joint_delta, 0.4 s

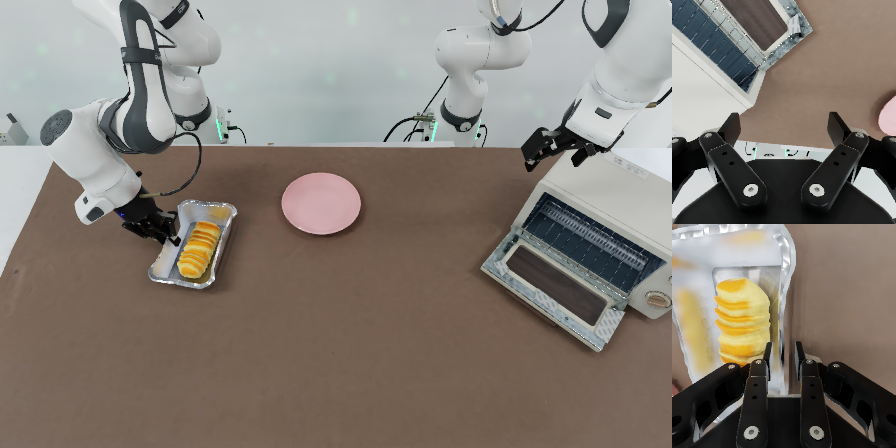R joints -5 0 2 -140 28 139 -13, 489 -374 46, 5 31 -95, -17 -93 -32, 26. L joints -5 0 -2 -93 0 84 -9, 517 387 317, -19 1 -98, 10 -99 -3, 87. Camera 1049 -48 872, -59 5 -81, 4 100 4

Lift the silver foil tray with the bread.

R504498502491505510498501
